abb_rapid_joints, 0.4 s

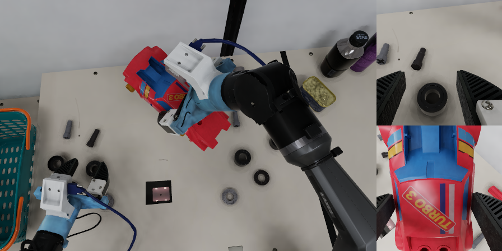R joints 23 100 -99 17 61 -28, 408 -52 228, 39 44 -81, 73 -68 -1, 95. L joints -16 83 -10 1 -41 -1, 323 201 64, 86 -23 -46, -26 -97 0, 61. Camera 169 -44 723, 33 -3 -94, -11 -99 -1
T_ROB_R: MoveAbsJ [22.6,99.6,-99.0,16.6,60.9,-28.5], vmax, fine, tool0;
T_ROB_R: g_MoveTo 94.6;
T_ROB_L: MoveAbsJ [-16.3,82.8,-10.2,1.4,-41.2,-1.4], vmax, fine, tool0;
T_ROB_L: g_MoveTo 60.9;

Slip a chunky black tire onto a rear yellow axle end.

T_ROB_R: MoveAbsJ [22.5,99.6,-99.1,16.6,60.9,-28.5], vmax, fine, tool0;
T_ROB_R: g_MoveTo 53.7;
T_ROB_L: MoveAbsJ [-16.8,89.4,-8.8,0.5,-49.2,-0.8], vmax, fine, tool0;
T_ROB_L: g_MoveTo 60.3;
